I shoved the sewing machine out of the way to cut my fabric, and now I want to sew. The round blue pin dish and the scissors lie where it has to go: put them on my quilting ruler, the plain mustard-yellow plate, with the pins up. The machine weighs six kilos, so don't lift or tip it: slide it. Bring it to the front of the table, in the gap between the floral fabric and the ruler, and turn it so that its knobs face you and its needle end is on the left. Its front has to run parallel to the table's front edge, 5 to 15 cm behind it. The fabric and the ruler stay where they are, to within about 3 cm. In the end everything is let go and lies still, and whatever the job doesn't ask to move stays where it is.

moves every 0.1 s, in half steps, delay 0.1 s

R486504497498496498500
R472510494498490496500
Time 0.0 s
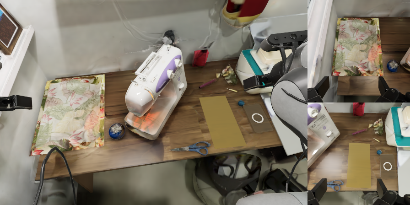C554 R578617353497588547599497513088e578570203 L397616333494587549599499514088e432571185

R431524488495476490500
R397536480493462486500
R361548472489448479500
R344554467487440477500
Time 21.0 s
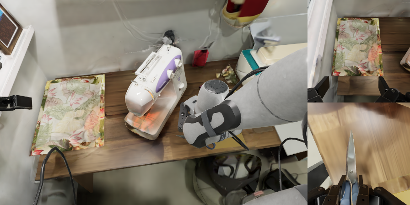C554 R546700351499600500530500596026e567545281 L397616333494587549599499514088e432571185

R606502580498582498490
R604506582498582498490
R606510584498582498490
R606514582498582498490
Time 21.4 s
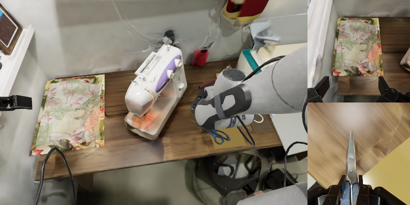C554 R561699362499600501566500575026e570546285 L397616333494587549599499514088e432571185

R606516582498582498490
R589536567498568498490
R571554554498554498490
R544568534496534498490
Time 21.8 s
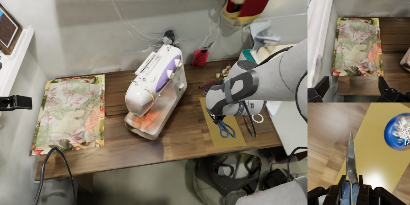C554 R573700371499600501588500547026e573548292 L397616333494587549599499514088e432571185

R527572523498520498490
R519564517500510498490
R517554515502506498490
R515542513
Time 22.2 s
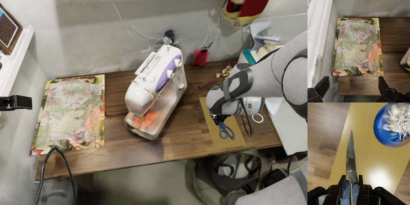C554 R575708372500600498591501541026e573552300 L397616333494587549599499514088e432571185

R515536513
R515526513
R515520513
R513516513
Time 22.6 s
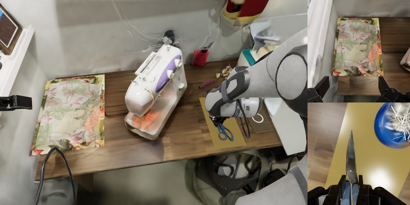C554 R575711373500600498591501540026e573553303 L397616333494587549599499514088e432571185

R513514511
R513512511
R514512507
R512510505
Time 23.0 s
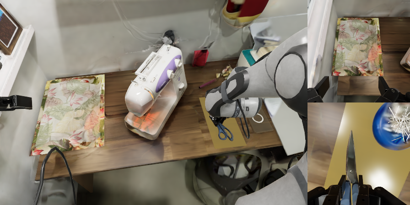C554 R575712374500600500592500539026e573554304 L397616333494587549599499514088e432571185

R508506502
R504502502
hold
hold
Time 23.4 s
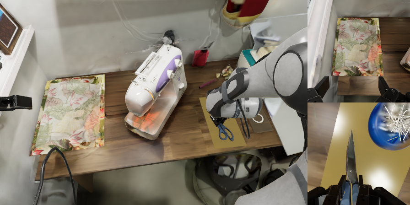C554 R576712374500600500592500539026e574554305 L397616333494587549599499514088e432571185

hold
hold
R500496498500500500518 L510506503498502500500
R500496498500500500518 L522514507496506500500
R500482498500500500518 L553532517492512500500
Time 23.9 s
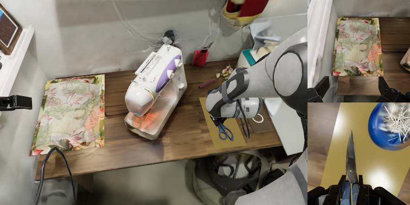C554 R576712374500600500592500539032e574554305 L397616333494587548599499514088e431570186

R502468498500500500512 L583550529488520499500
R500430498 L614570540482528499500
R500394496 L632582549480532499500
R491366516496508508500 L641590556478534499500
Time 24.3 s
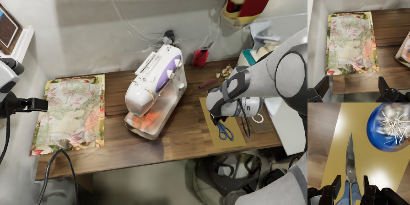C554 R576708376500600501592500539044e574553301 L410624336499590543600501502088e427566190

R482350537491514514500 L643592558478534499500
R468356574487526523511 L643592560476532501500
R452370604484536533511 L643590560476532503500
R443388625482540539516 L645586562476532503500
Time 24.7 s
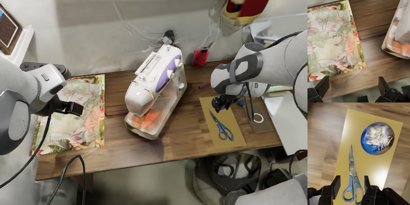C554 R574686385492600498596508528055e574549294 L430638342504594533599501484088e421556203

R439402637480542541507 L647586564476532503500
R434414647476542543514 L647586566476532503500
R432420653476544545507 L645586566476532505500
R429422658476542545513 L635580563478528505500
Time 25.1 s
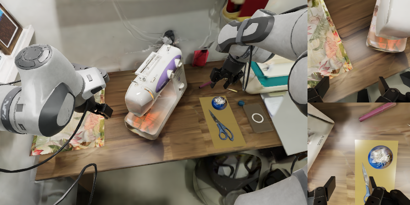C554 R568670404473596494596527504070e576553301 L450650349506597522595502467088e421546224

R427420660476542545506 L625574561480526505500
R417418660478540545512 L603562554484522503500
R407416659478540545506 L586552547486518503500
R382430644482534543511 L562536537490514503500
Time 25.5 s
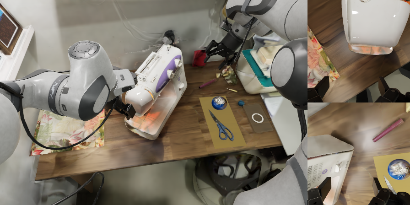C554 R560657426454588494587544478081e578562315 L466660354506599512590500457088e425543244

R359442631482530539506 L544524530494512504500
R342466600486520531505 L527510521498508502500
R334482573489512525500 L515502515
R349494546493506518500 L510498509
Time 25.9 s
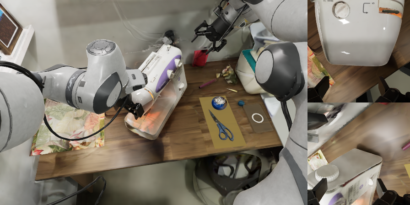C554 R543651442441581497576554463088e577572326 L470663357506599509589499453088e427543252

R364500529495502514500 L508496506
R397498518497502510500 L506498506
R423496514499502510500 L506498504
R449494509500500508500 L504500502
